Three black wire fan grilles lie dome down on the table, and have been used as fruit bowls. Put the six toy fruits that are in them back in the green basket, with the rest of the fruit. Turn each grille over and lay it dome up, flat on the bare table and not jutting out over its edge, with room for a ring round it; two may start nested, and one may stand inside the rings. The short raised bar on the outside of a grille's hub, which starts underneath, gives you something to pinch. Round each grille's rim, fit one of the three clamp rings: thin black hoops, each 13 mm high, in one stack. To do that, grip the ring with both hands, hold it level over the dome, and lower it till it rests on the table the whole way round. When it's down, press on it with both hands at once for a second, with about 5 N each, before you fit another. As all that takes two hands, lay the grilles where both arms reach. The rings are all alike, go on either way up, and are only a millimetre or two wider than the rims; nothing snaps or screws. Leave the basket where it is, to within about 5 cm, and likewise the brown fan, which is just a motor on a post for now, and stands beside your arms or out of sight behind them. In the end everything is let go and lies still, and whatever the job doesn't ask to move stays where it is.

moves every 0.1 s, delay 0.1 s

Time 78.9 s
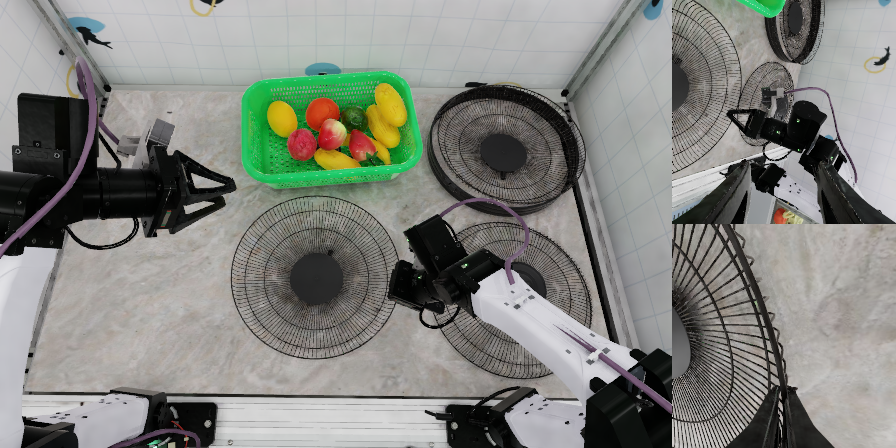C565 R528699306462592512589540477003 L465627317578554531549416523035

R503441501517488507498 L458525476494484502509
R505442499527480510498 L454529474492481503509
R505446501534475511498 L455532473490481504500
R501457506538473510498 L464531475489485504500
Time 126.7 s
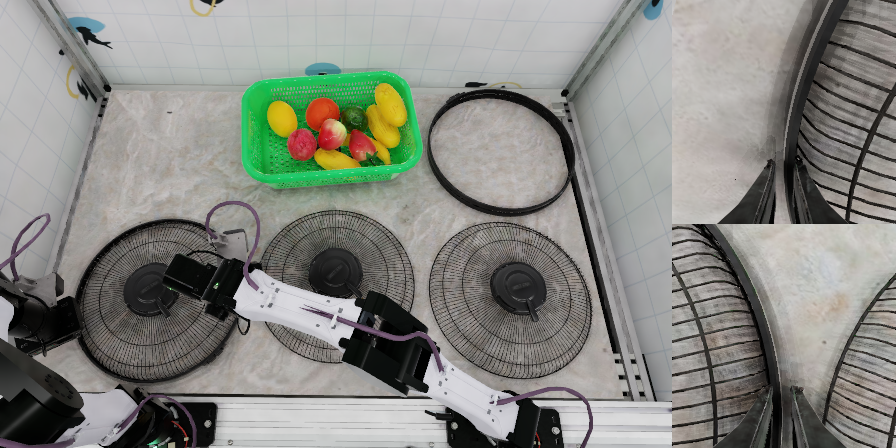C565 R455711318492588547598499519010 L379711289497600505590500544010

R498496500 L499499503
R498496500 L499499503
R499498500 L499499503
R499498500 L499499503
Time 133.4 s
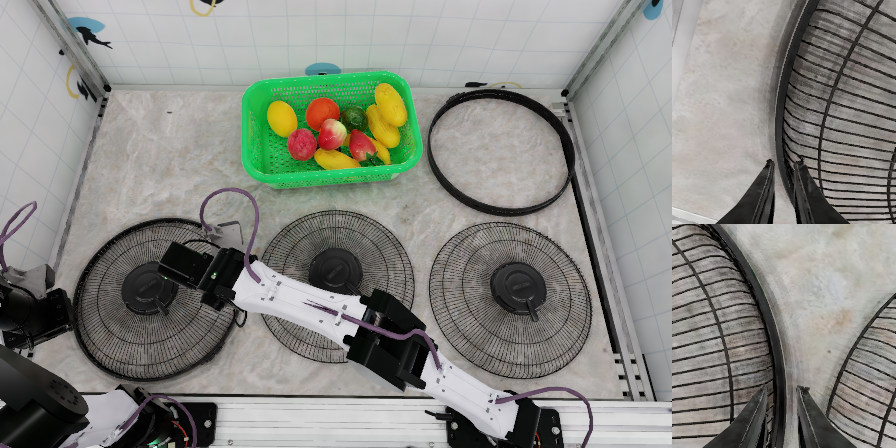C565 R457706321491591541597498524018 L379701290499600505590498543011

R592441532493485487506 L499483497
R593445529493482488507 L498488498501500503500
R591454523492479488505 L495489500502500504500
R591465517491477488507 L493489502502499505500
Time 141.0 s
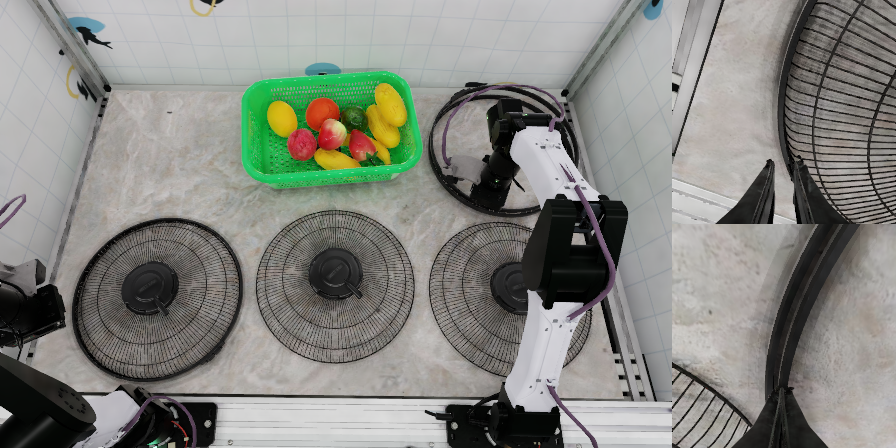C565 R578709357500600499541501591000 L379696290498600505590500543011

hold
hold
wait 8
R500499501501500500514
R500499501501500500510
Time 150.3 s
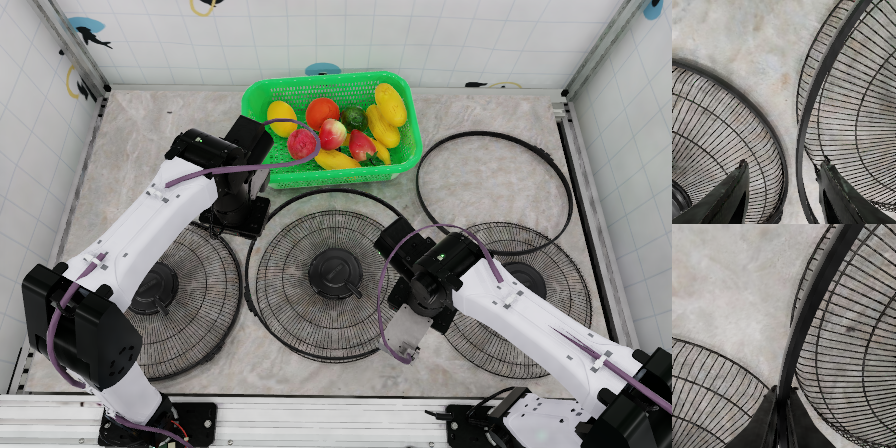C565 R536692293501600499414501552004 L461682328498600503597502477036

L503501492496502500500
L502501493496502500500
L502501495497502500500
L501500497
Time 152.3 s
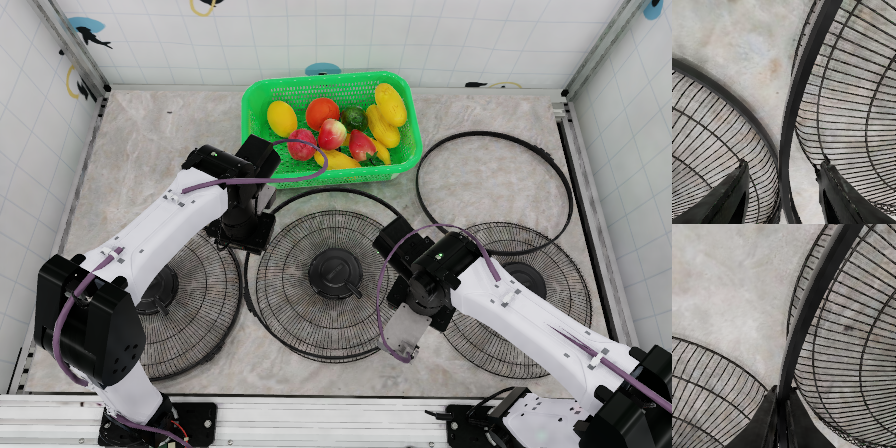C565 R536693294501600499414501551004 L462691324498600497597501474036

L500505502503499499500
L500504502
L500502502
L500498503503499499500
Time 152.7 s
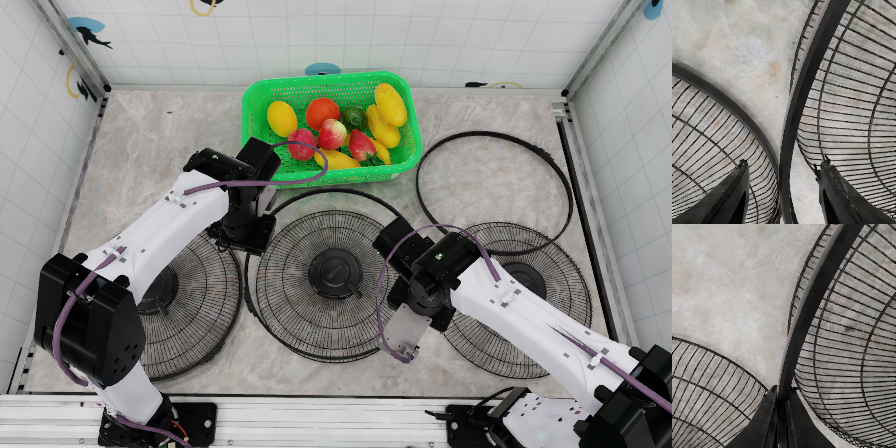C565 R536693293501600499414501551004 L462693324498600497597501474036

L500497502
L500496501
L499496500
L499496499
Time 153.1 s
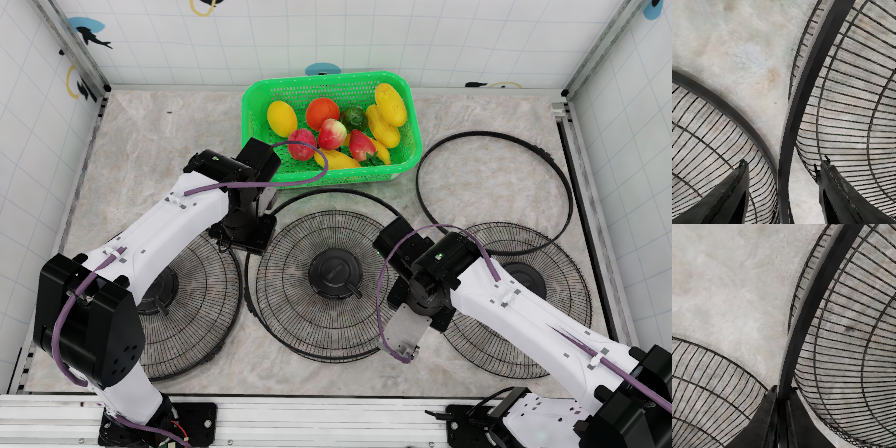C565 R536693293501600499414501551004 L462693325499600499597501474036

L499498499
hold
hold
hold
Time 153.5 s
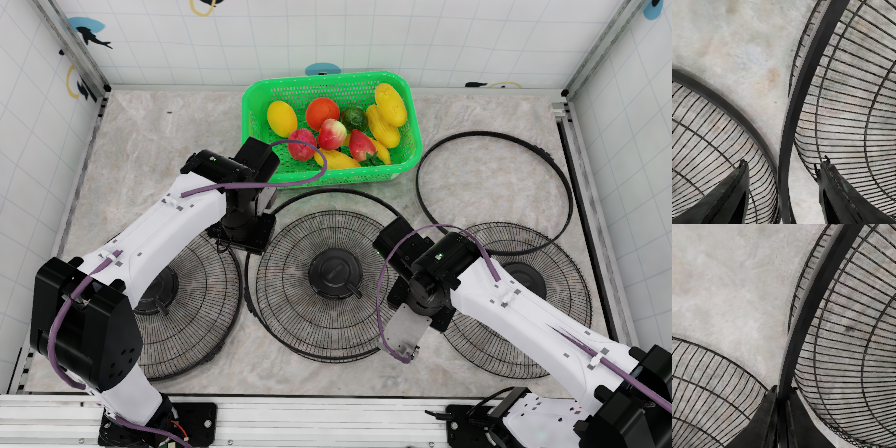C565 R536693293501600499414501551004 L462692325499600500597501474036

L499501500499499500463
L499501500499500500463
L499500499499500500484
L500500499
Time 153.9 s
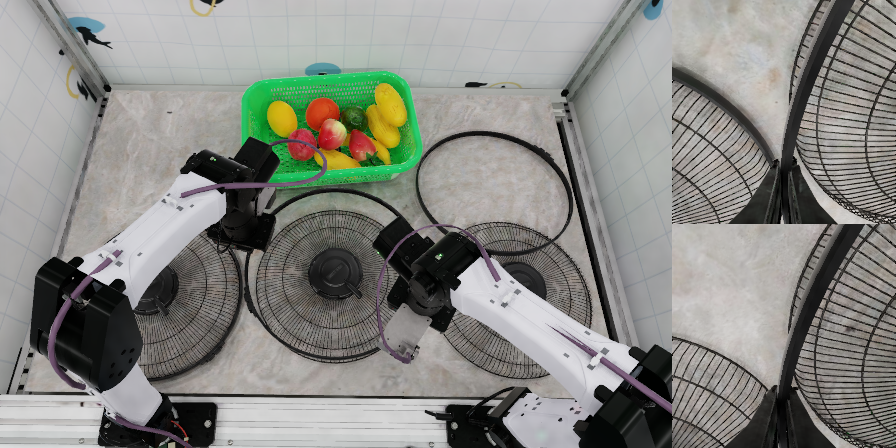C565 R536693293501600499414501551004 L462692325499600500597501475004

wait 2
L500501500
L500501499
L500500499
hold
R500508500 L500509499
R500516500 L501517499
R500524500 L501526499
R501527501 L501530501
R501527502 L502531503
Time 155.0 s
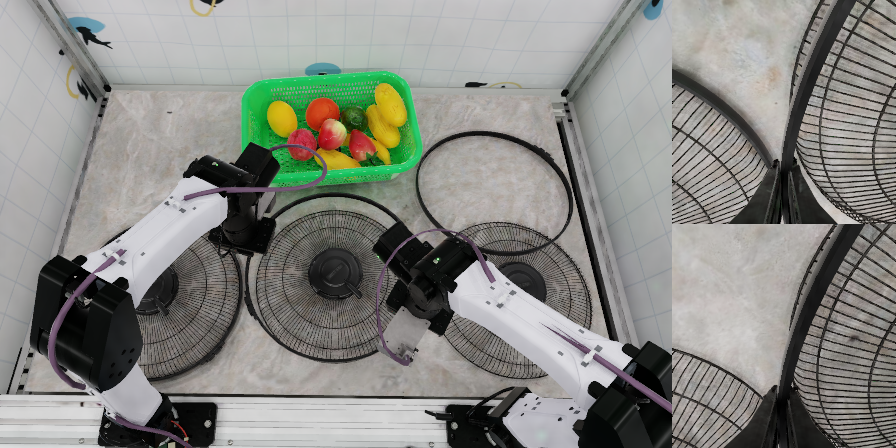C565 R536698293500600498414501551004 L462697324499600499597501476004

R502527502 L502532504
R502526502 L503532504
R502525503 L503531504
R502521502 L503528504
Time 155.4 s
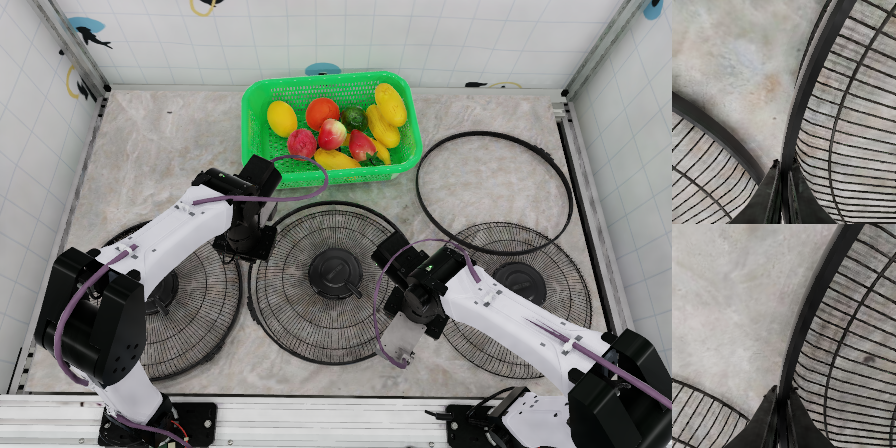C565 R536706293499600498414500551004 L462705324499600499597501476004

R502518502 L503525504
R502516502 L502523504
R503516502 L502523504
R503511502 L502518503
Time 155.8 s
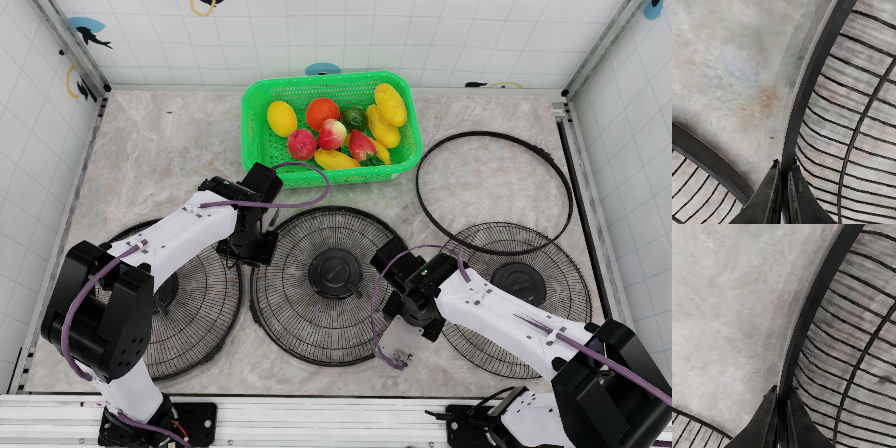C565 R536711293499600498414500551004 L462710324499600499597501476004

R502507502 L502514503
R502503501 L502511502
R502503501 L502510502
R502503501 L502510502
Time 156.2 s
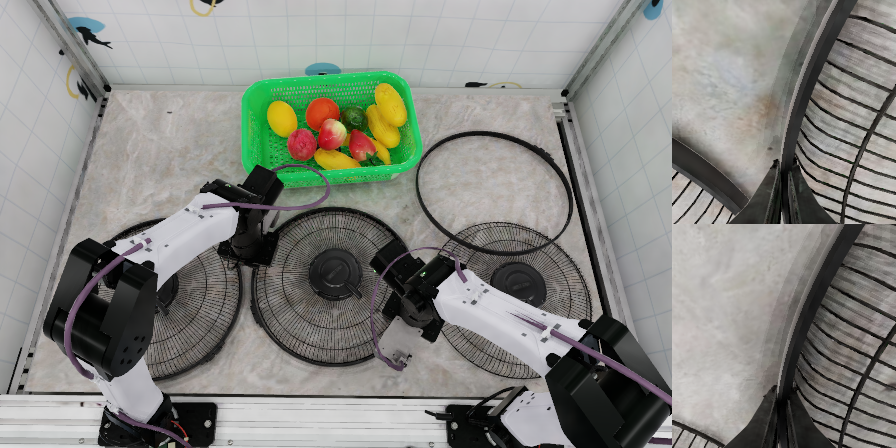C565 R536712293500600499414500551004 L462711324499600499597501476004

R502503501 L502510502
R502502501 L501508502
L500506501
L500504500
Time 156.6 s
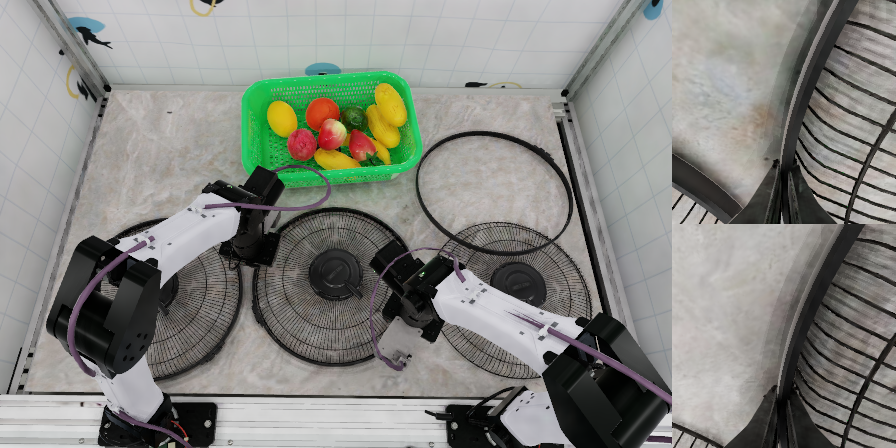C565 R536713293501600499414501551004 L462712325500600499597500476004

L499504499
L499504499
L499504499
L499504499
L499503499
L499503499
L499503499
L499503499
L499503499
R500499500501500500514 L499501499499501501514
R500499501500500500506 L499498500500501501506
hold
R497499503 L503499499
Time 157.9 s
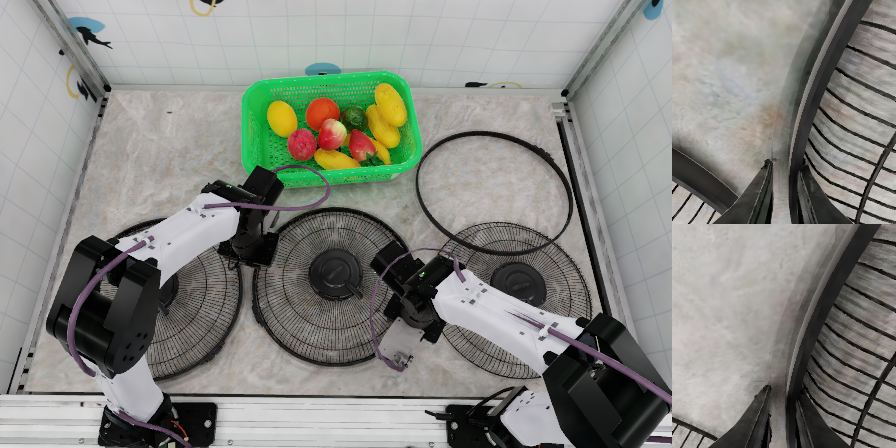C565 R537713293501600498414502551009 L461712325498600500597501476010

R498496502 L502497499
R498493502 L502495499
R498493502 L502495499
R498494502 L502495499
R498494502 L503495500
R498494502 L503495500
R498494502 L503495500
R498494502 L503495500
R498494502 L502496500
R498494502 L502496500
R499495502 L502496500
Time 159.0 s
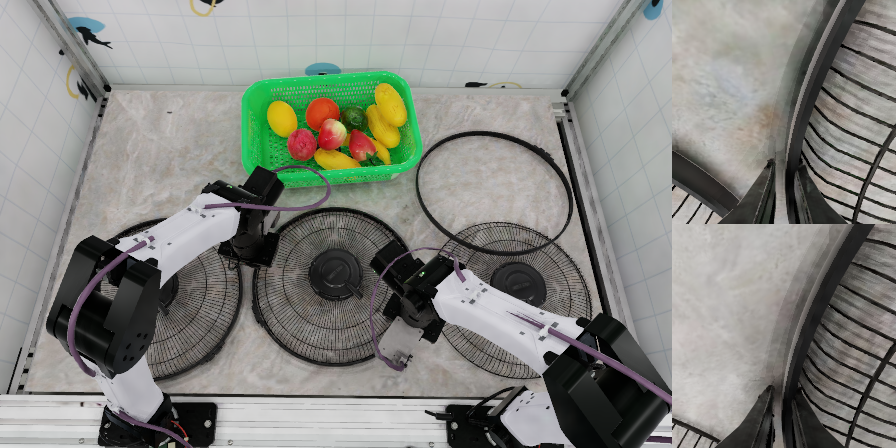C565 R537712293502600498414502551009 L462712325498600500597501475010

R499496502 L502496500
R499497501 L502496500
R499497501 L502496501
R499498501 L501496501
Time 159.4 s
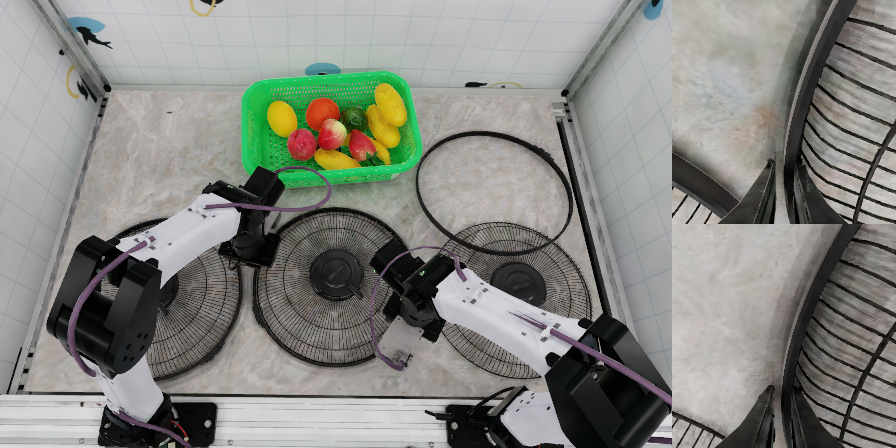C565 R537712293501600499414502551009 L462712325498600500597501474010

L501496501
L501497501
L500497500
L500498500
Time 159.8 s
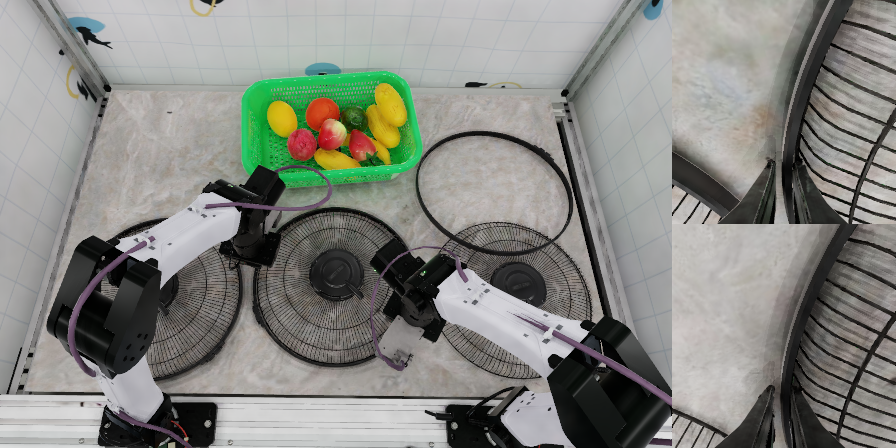C565 R537711293501600499414502551009 L462712325499600500596501474010

hold
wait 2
R499500501501500500491 L500498500500499500490
R499500501501500500491 L500497500500499500490
R500502499 L498501499
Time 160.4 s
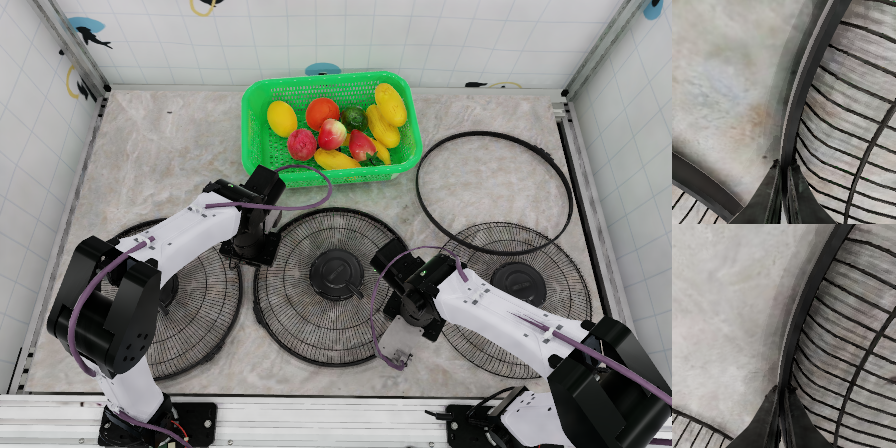C565 R536711293501600499414502551000 L462712325499600499597501475003

R501505498 L497504498
R503507497 L496508496
R505510495 L495512493
R505510495 L495512493
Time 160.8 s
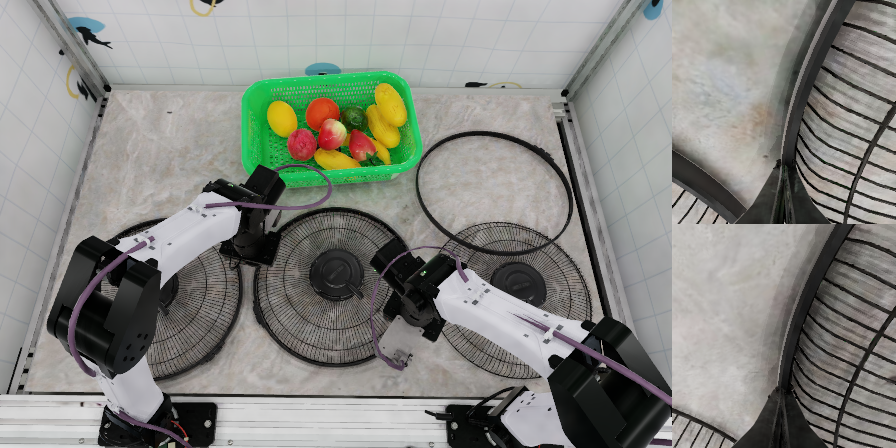C565 R537711293501600499414501551000 L462712325499600499597501476001

R504509495 L495511493
R504509495 L495511493
R504509495 L495511493
R504509495 L495511493
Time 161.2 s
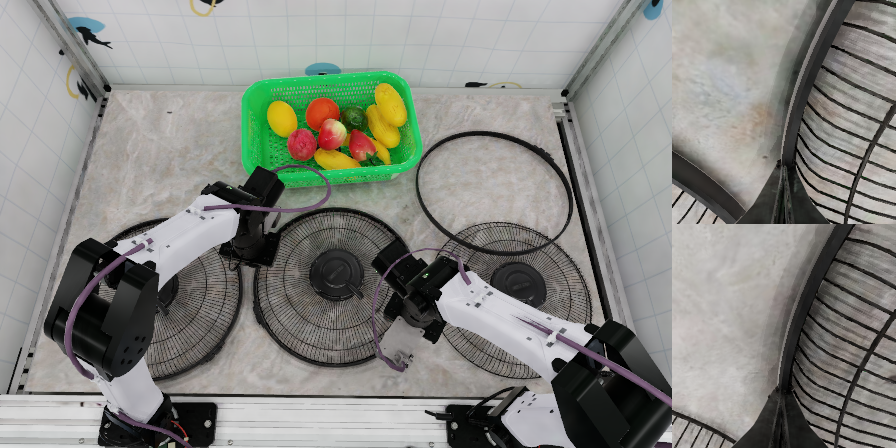C565 R537711293500600500414500551000 L463712325500600501597500476000

R504509495 L495511493
R505509495 L495511493
R505509496 L495511494
R505509496498500498500 L495511494
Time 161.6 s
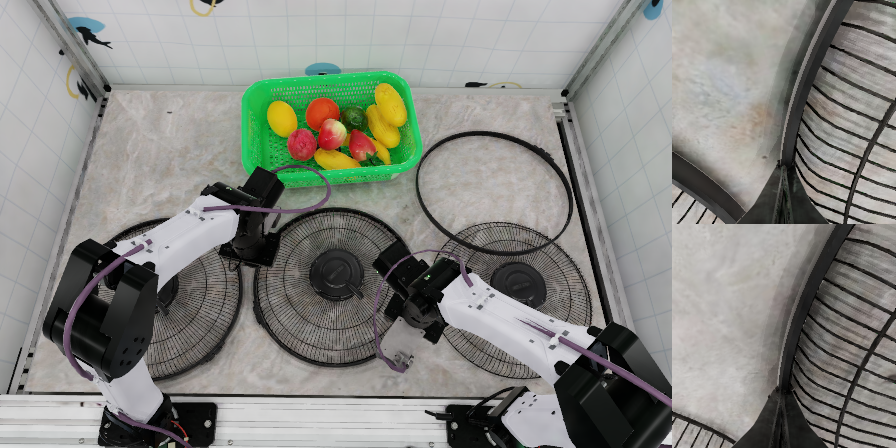C565 R537711293499600501414499551000 L463712325500600501597500476000

R505509495498500498500 L495511493
R504509495498500498500 L495511493
R504509495498500498500 L495511493
R504509495498500498500 L495511493
R504509495498500498500 L495511494
R504509495498500498500 L495511493
R505509495498500498500 L495511493
R505509496497500498500 L495511493
R504509495497500498500 L495511493
R504509495497500498500 L495511493
R504509495497500497500 L495511493
R504509495497500497500 L495511493
R504509495497500498500 L495511494
R504509495497500498500 L495511493
R504509495497500498500 L495511493
R504508495497500498500 L495511493
R504508495497500498500 L495511493
R502505498498500498500 L497506497
R500501500497500498500 L500501500
R500501500497500498514 L500501500498501502514
R500501500498500498512 L500501500498501502512
R499500500498500498508 L499501500498501502508
R497497503 L501502499
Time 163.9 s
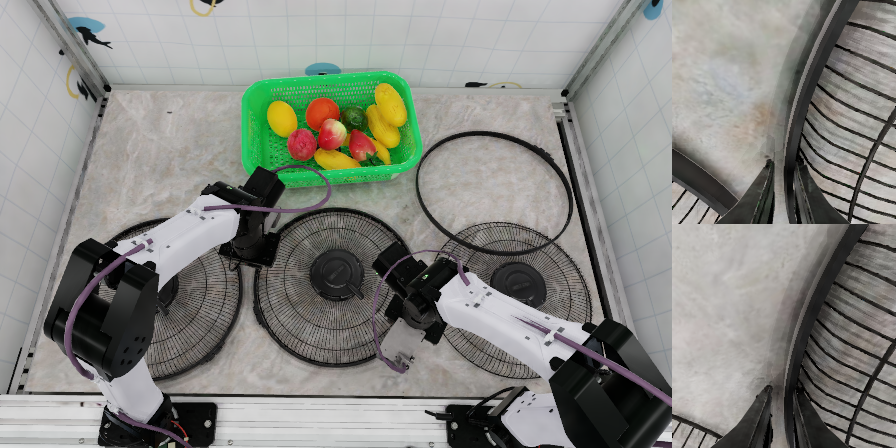C565 R537712292501600499414501551011 L462712325499600501597501476011

R497497503
R497497503
R497484503 L501492500
R496472503 L501483500
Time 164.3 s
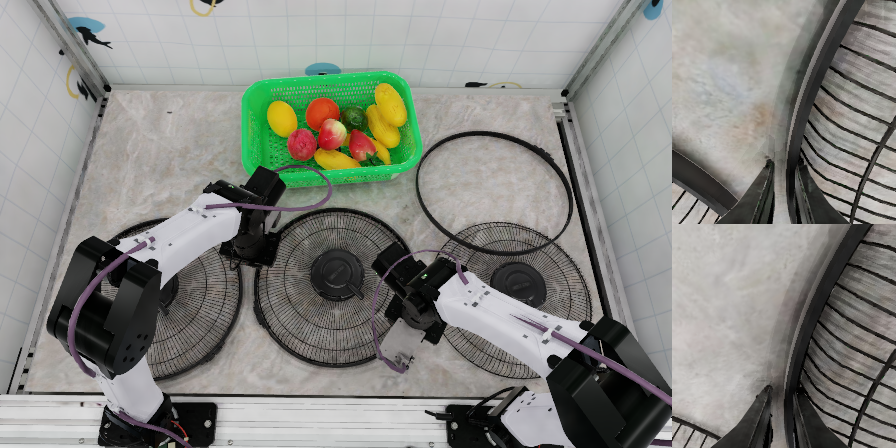C565 R537712292502600499414502551011 L462712325498600499597502476011

R499470503501506501500 L501470500
R502473501502511501500 L500462500
R507477500502517501500 L498460498
R511479500502521501500 L496461497
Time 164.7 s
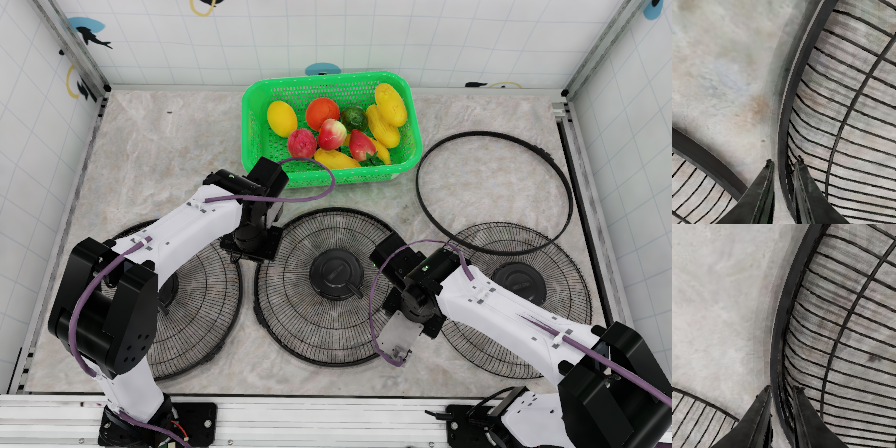C565 R536706294500600500417500556011 L464705326498600498597501475011

R515480503502526501500 L494470495
R518479504503529501500 L495477496
R522477507504536501500 L495483497
R526475510504541501500 L496485500503500499500
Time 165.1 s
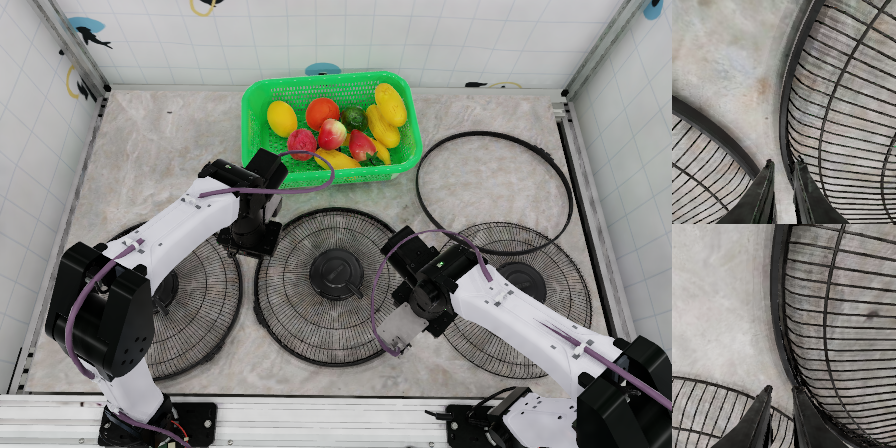C565 R540702296499600502434498575011 L463701324497600496597502475011

R531474512505546502506 L497485501504500498500
R533474513505548502506 L498485502504500498500
R534475512505550502506 L498487502504500498500
R534475513505550502500 L497492502
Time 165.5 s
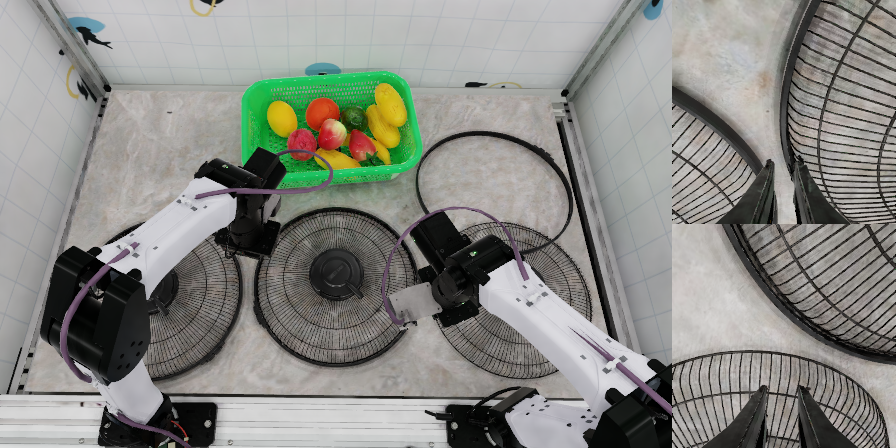C565 R549696301499600507474493596018 L463698324499600498597501475011

R535476513505550503505 L498498502
R536477514506550503500
R536478514506550503505 L499501501
R535478515507550503500 L499501501
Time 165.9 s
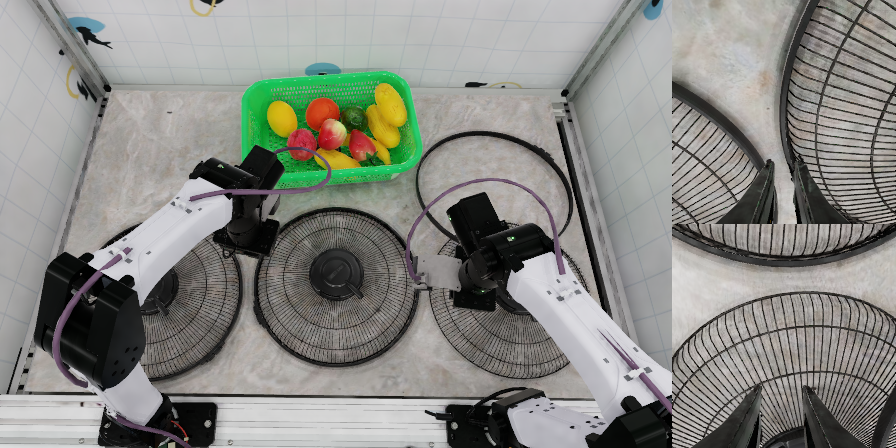C565 R560691306501599510524490597023 L463697324499600499597501475011

R536479516507550503505 L499501501
R536480516507550503500 L499501501
R537482517507550503505
R538485518506550503500
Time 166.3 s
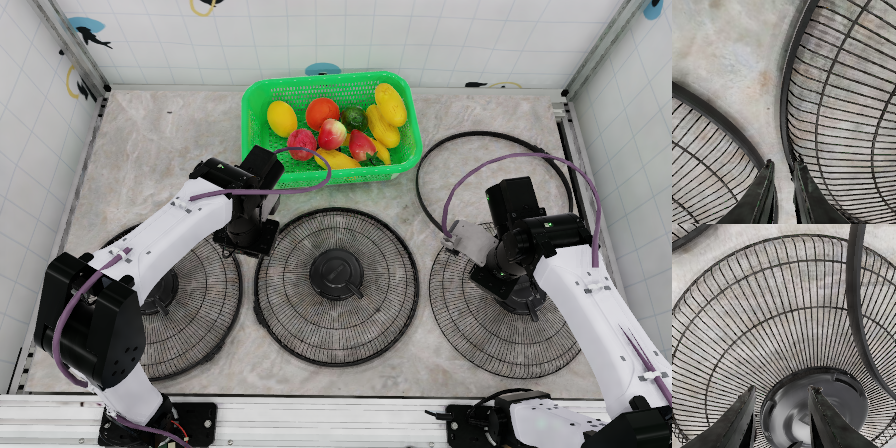C565 R571686312504599516567486573029 L463697324499600499597501475011

R539489519505551503505
R539490519505551503500
R539492520506551502505
R540492521506551502500
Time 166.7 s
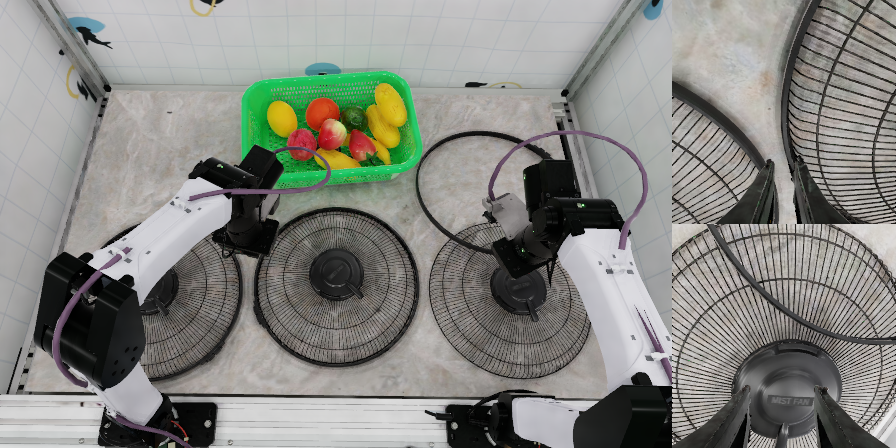C565 R583684319509598516594487532035 L463697324499600499597501475011

R541494523506551502500
R543496524507551501500
R544499525507551500500
R545502526507552500500
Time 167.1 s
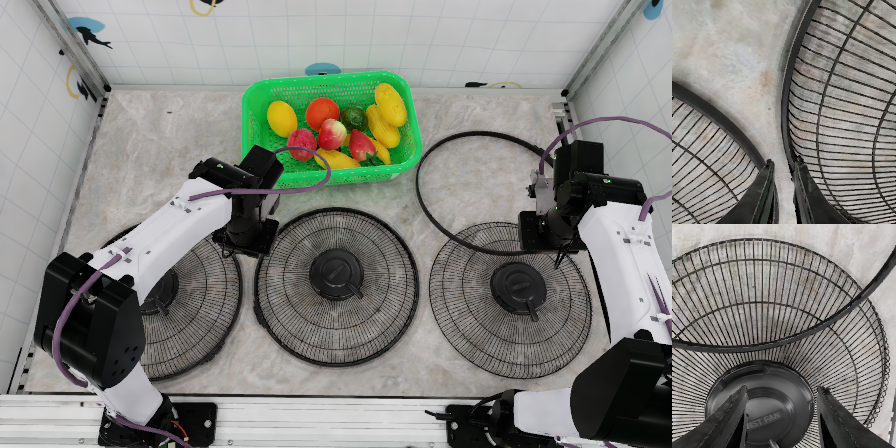C565 R595685325513598513598489483036 L463697324499600499597501475011

R545505527506550499500
R545507527505549498500
R538507523505542497500
R532505519504535497500
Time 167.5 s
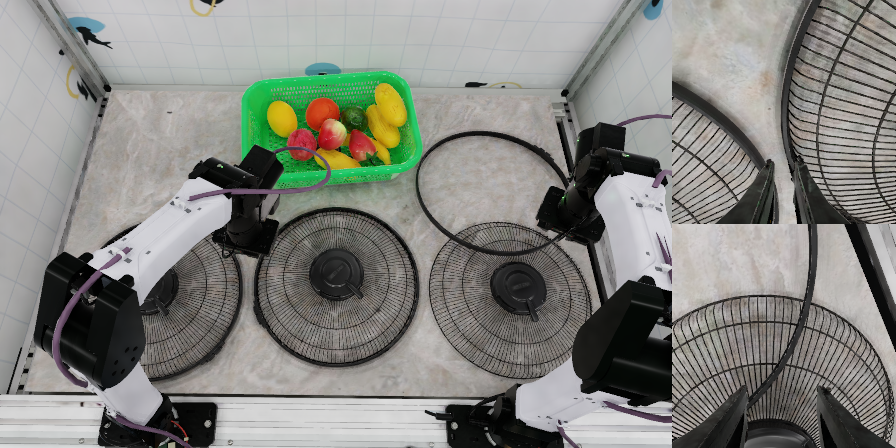C565 R608689334517598507581490442036 L463697324499600499597501475011

R521501511504523497500
R515497506504515496500
R510495501502509497500
R508495501502506497500
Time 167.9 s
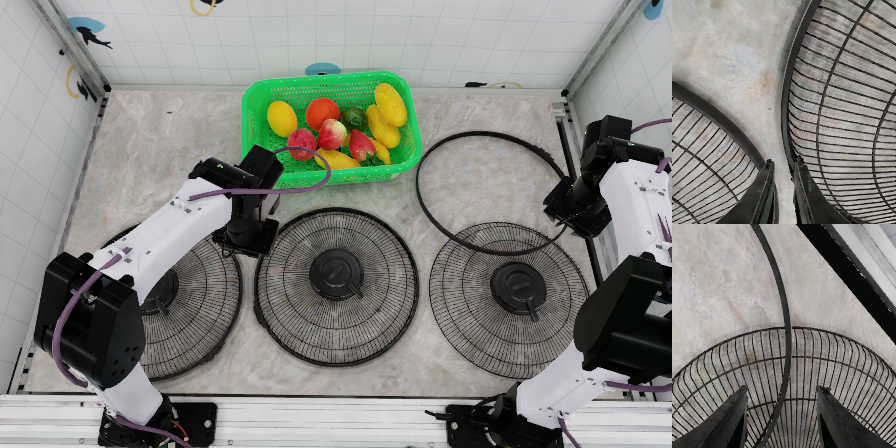C565 R611690336518598506570491429036 L463697324499600499597501475011

R508495502502504497500
R508495501501504497500
R507495502501503497500
R505497501501502498500
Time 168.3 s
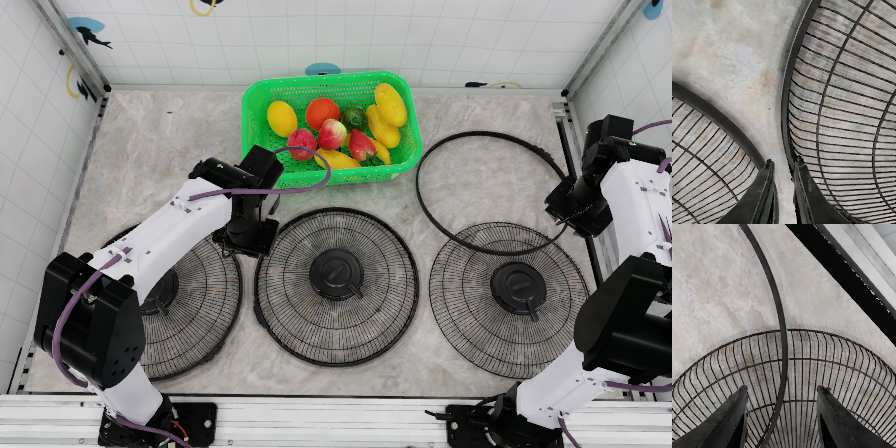C565 R612689337520598507567491427036 L463697324499600499597501475011

R503499500
hold
hold
hold
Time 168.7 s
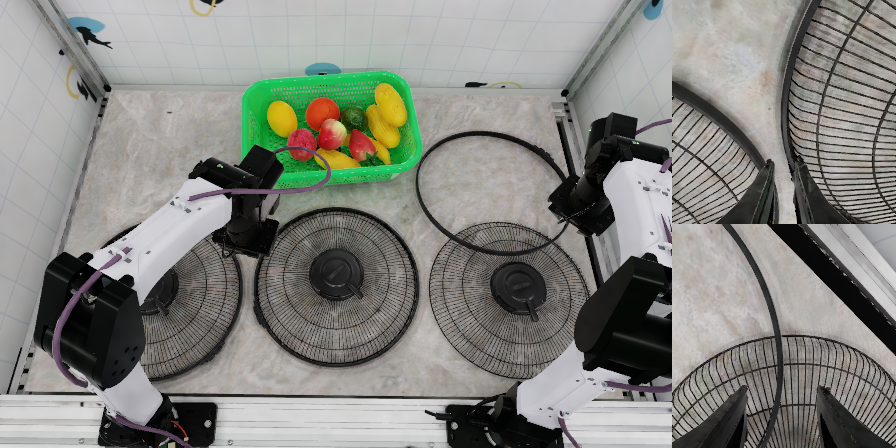C565 R613689337521597507566491426036 L463697324499600499597501475011

hold
R498513498
R498524495
R497533494
R498533496
R500527502
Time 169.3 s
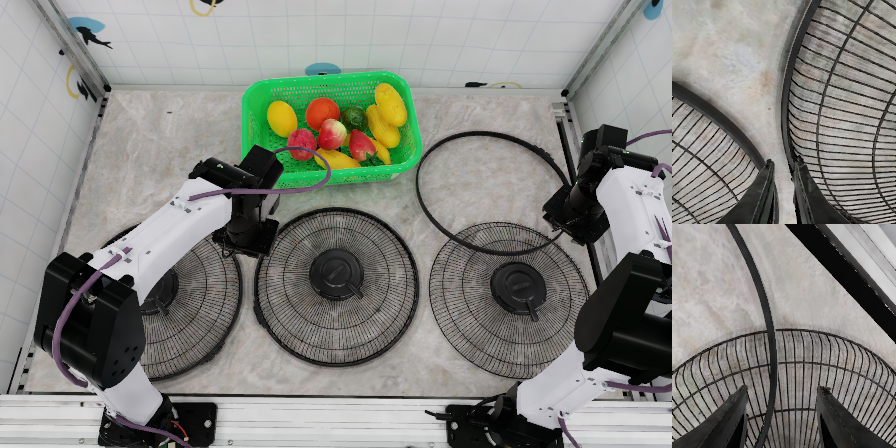C565 R612696334520598503567489426036 L463697324499600499597501475011

R501527504503499499500
R501520503
R500515502
R500509502
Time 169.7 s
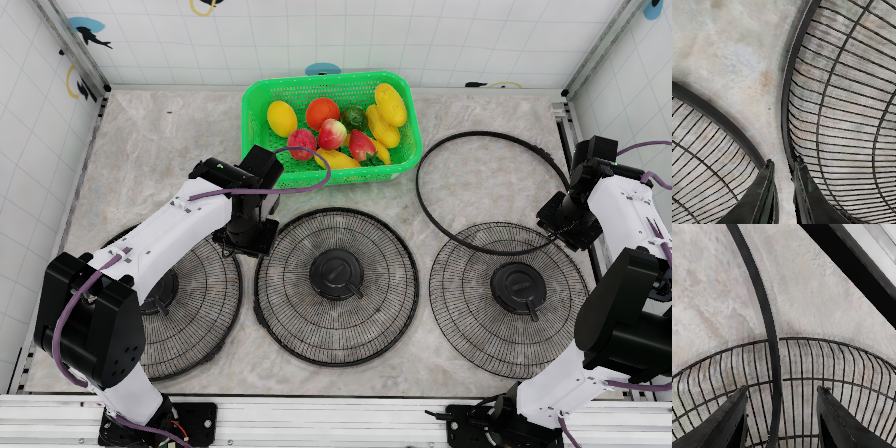C565 R613701335521598506566490426036 L463697324499600499597501475011

R499507500
R499508498
R499508497
R499506498
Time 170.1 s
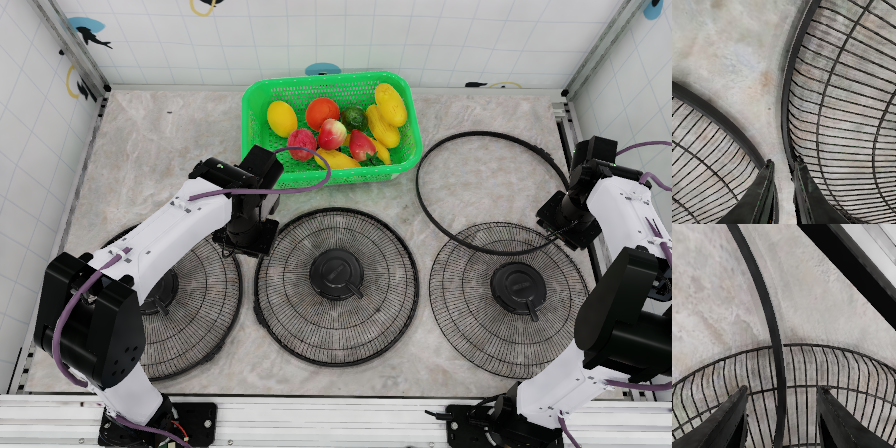C565 R613702335521597507566490426036 L463697324499600499597501475011

R499504499
R500502500500499500463
R499501499499500500463
R499501499499500500486
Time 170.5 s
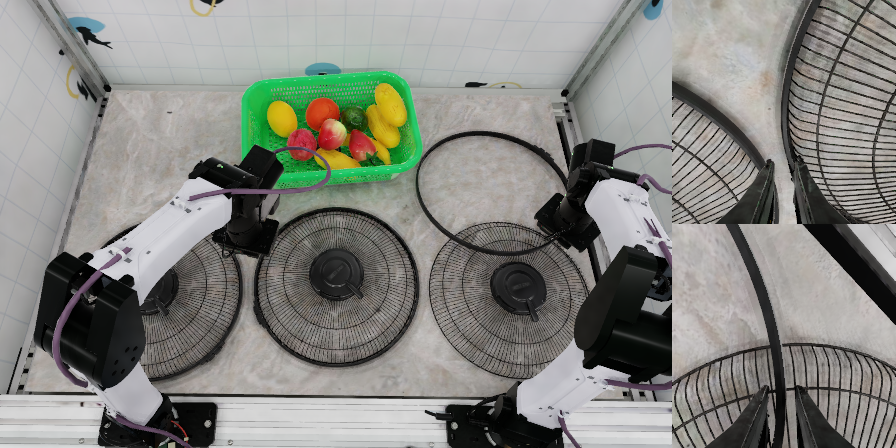C565 R613703335521597506567490426004 L463697324499600499597501475011

R499500500
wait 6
R502488494 L506487500503499500500
R504476487 L513474501506499499500
R505465480 L534460500510499498508
R506454474 L551451495511498498509
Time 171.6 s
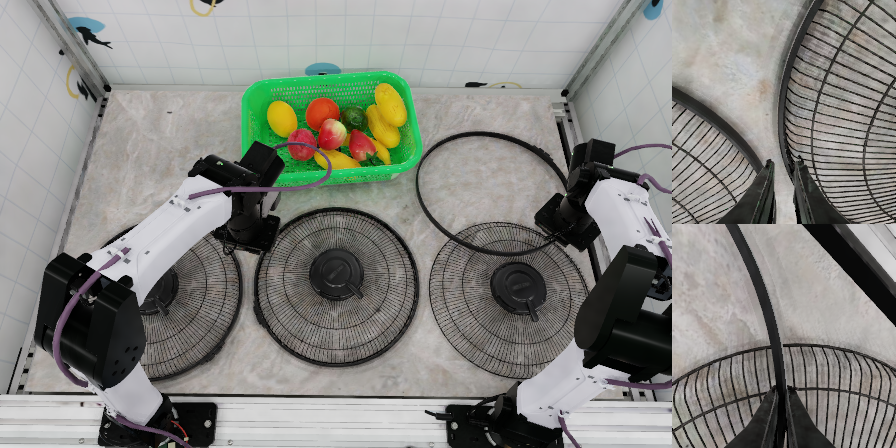C565 R613702334521598505566490426004 L467693327501600504597500475014

R507448467500498500497 L565453489512498498513
R506447466500496500497 L568461487511496499508
R506458451498493501497 L567478485510495500511
R506469438497491503497 L568489486510494502508
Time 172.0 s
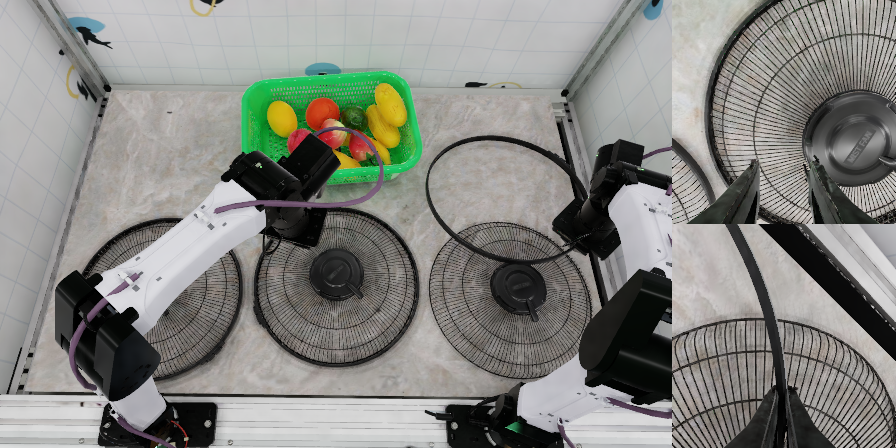C565 R617691324521598502566488426004 L493677325509598519596497471029

R504485427499490505497 L568496485511494502508
R500498424501489507497 L570497487514494500505
R496505432508487506497 L570501487516494499500
R497507443516486504497 L570504487518494499500
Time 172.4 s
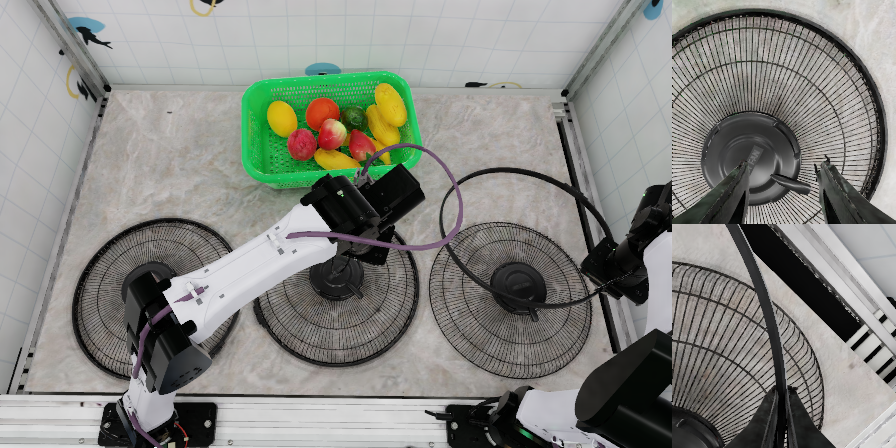C565 R620691298517599498568487428004 L519677319511595530595499469037

R498505460521485499497 L569507488519494498500
R501502475523485495497 L566509488520494497500
R501497496519486494497 L551508491518494498500
R501494508514488495497 L538506495515493498500
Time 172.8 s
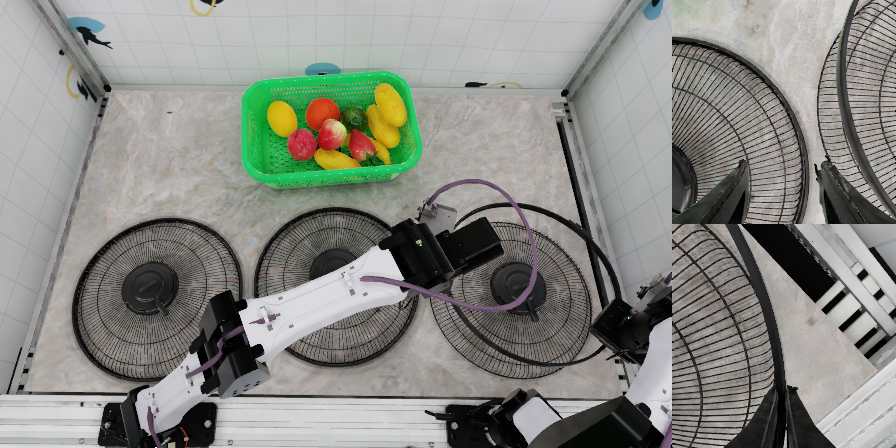C565 R620694281515598511571497430004 L543682313515588545595500469037

R501493515511490496497 L517500500511494499500
R499494514510492497497 L502498502507494501500
R498494512509494498497 L494497503505495502500
R497494510508495498497 L495496502504496502500
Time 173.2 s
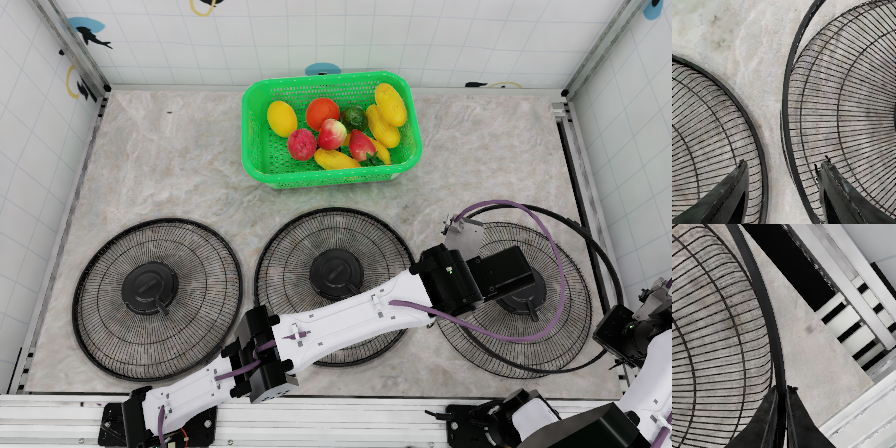C565 R621694283516597516575499434004 L549683312515585551596500471037

R497494508507496499497 L496498502504497502500
R498496506505498499497 L496499501503497502500
R499498503 L497501501502498502500
L498502500
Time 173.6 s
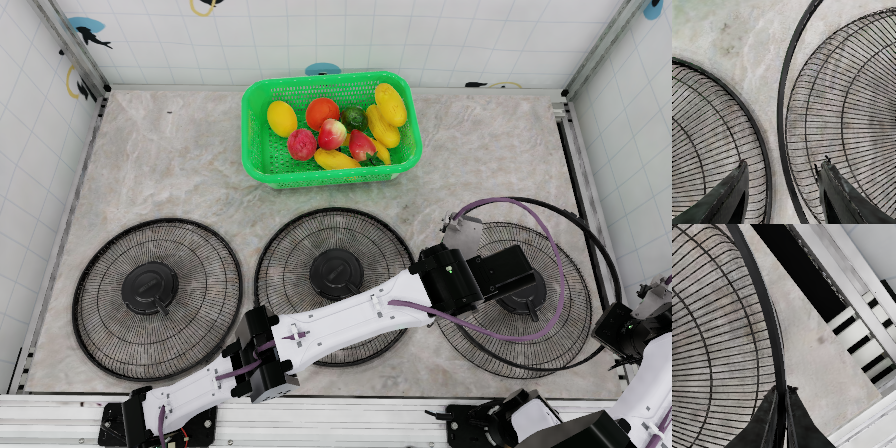C565 R620693285517596523578501437004 L548682313514584553596501474037

hold
hold
hold
L501501498
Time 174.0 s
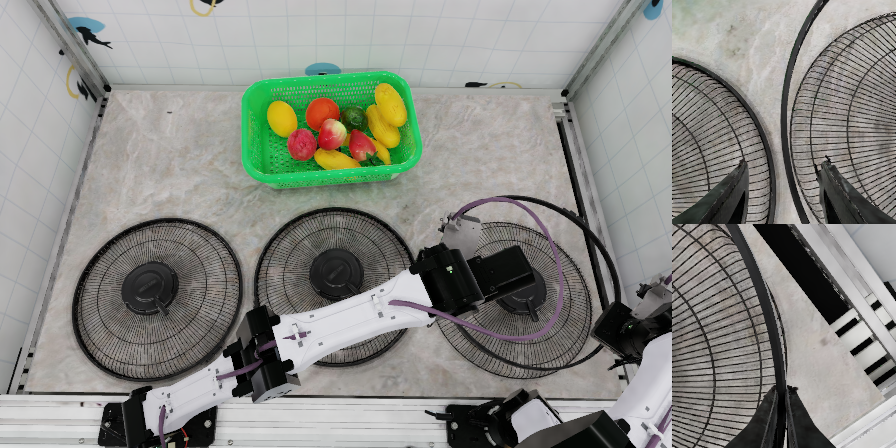C565 R620693285517596523578502437004 L548682314513583554597502474037

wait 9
L501508506
L502516512
L502523516
L505524518
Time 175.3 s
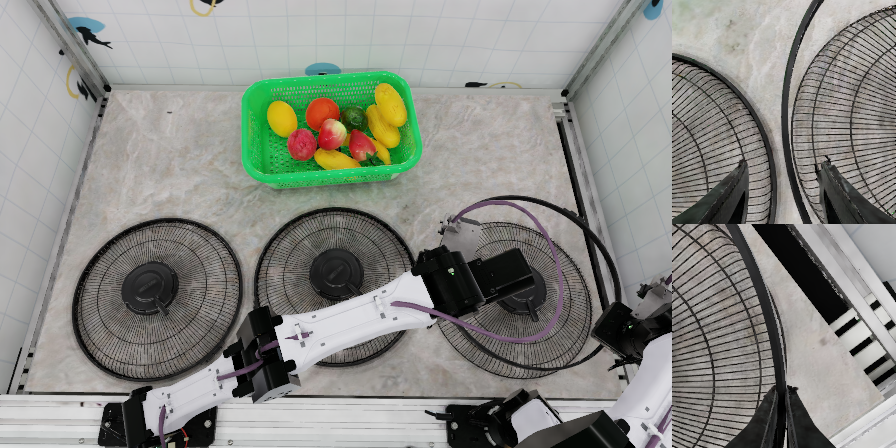C565 R620693285517596523578502437004 L547686313511584553597504474037

L507521521
L508522522501501497500
L507517517
L506512512
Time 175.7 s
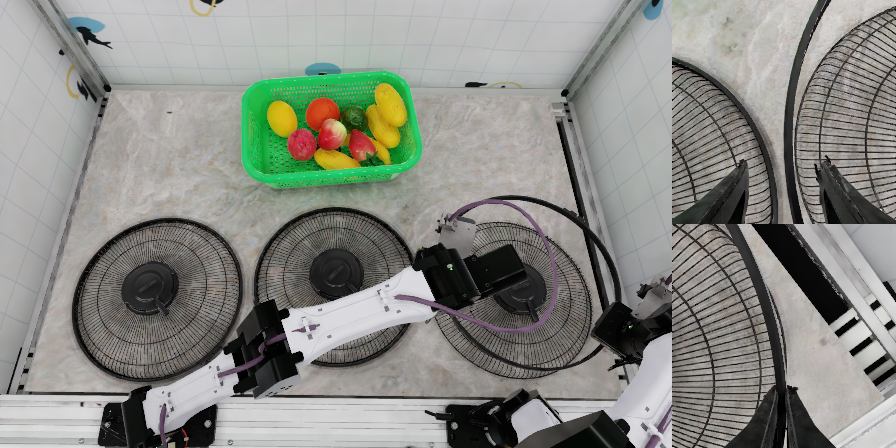C565 R620693285517596523578502437004 L548691318510584554597504475037

L506506508
L505503507
L503504507
L502504506
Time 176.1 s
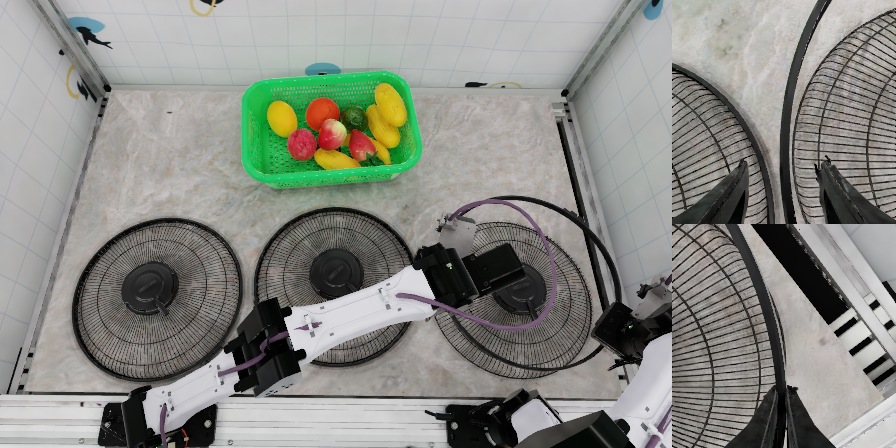C565 R620693285517596523577502437004 L549692318512583554597503475037

L502504505
L501501504
L502498502
L502498500
